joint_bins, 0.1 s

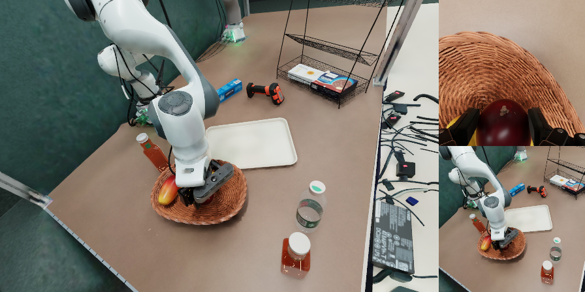R joints -22 32 -10 -105 0 138 -14, 542 -362 79, -4 -10 -99, -28 -96 10, 64. Camera 824 -542 635, -46 51 -73, 86 46 -21

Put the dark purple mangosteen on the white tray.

128 124 128 128 127 124 128 87
